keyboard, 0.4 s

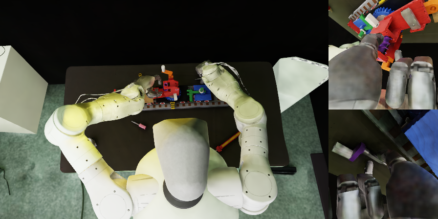R 191 1286 620, 4 100 -6, 7 -7 -100, 19, tips -30 -83 197, -27 -107 197, -15 -76 99, 4 -80 92, 22 -87 79. L -39 1130 493, 51 86 6, -13 1 99, 39, tips -37 81 196, -35 128 196, -12 79 97, 5 80 91, 24 86 80. Camera 1301, -1 95 32, 100 1 0

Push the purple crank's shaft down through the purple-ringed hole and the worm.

R> d3 f4 x1 L> z2
